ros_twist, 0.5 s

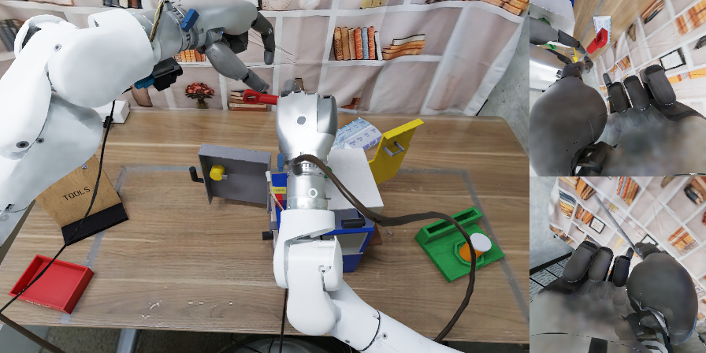R 582 13 406, 88 -20 -42, -38 21 -90, 5, tips -47 -149 232, -46 -162 231, -21 -135 138, -1 -137 134, 13 -143 127. L 565 70 479, 19 -38 -90, 96 -11 25, 39, tips -67 141 219, -66 191 219, -33 154 123, -15 157 118, 1 164 112. Camera 107 65 789, 63 0 -78, 0 -100 0

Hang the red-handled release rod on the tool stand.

right_twist: {linear: {x: -0.020, y: -0.002, z: 0.008}, angular: {x: 0.11, y: 0.48, z: 0.51}}
right_gripper: {position: 0.000}
right_thumb: {thumb_x: 0.000, thumb_y: 0.000, thumb_z: 0.000}
right_index: {index_x: 0.000, index_y: 0.000, index_z: 0.000}
right_middle: {middle_x: 0.000, middle_y: 0.000, middle_z: 0.000}
right_ring: {ring_x: 0.000, ring_y: 0.000, ring_z: 0.000}
right_little: {little_x: 0.000, little_y: 0.000, little_z: 0.000}
left_twist: {linear: {x: -0.028, y: 0.017, z: 0.026}, angular: {x: -0.66, y: 0.08, z: -0.32}}
left_gripper: {position: 0.042}
left_thumb: {thumb_x: 0.000, thumb_y: 0.000, thumb_z: 0.000}
left_index: {index_x: 0.000, index_y: 0.000, index_z: 0.000}
left_middle: {middle_x: 0.000, middle_y: 0.000, middle_z: 0.000}
left_ring: {ring_x: 0.000, ring_y: 0.000, ring_z: 0.000}
left_little: {little_x: 0.000, little_y: 0.000, little_z: 0.000}
